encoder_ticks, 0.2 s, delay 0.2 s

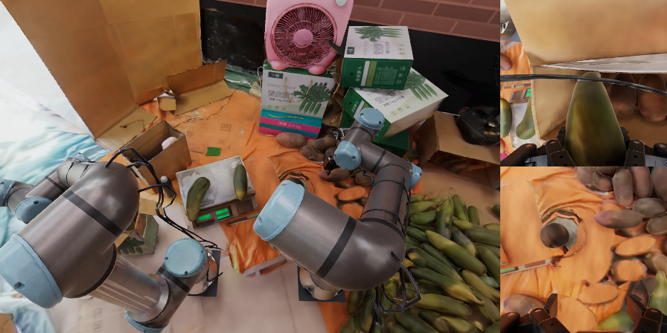R joints 56 -106 130 -114 -90 -218, 360 -299 337, 0 0 -100, 9 -100 0, 83. L joints 150 -82 117 -107 -115 53, 179 579 288, 22 -46 -86, -14 86 -50, 61. Camera -195 43 1211, 54 0 -84, 4 -100 2
2689,844,3528,748,1029,-437,83,3756,1119,3380,836,740,2651,61

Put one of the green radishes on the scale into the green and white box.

2689,844,3528,748,1029,-437,83,3757,1143,3396,796,740,2651,21
